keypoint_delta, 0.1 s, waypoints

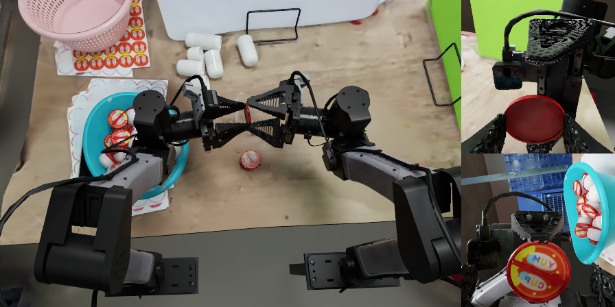R 41 610 293, -99 2 13, 1 99 -12, 93. L 20 612 294, 98 3 20, 20 -12 -97, 48. Camera 815, -1 94 33, 100 1 0

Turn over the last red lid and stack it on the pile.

R500503503500494501499503500 L501499499497502510501500489
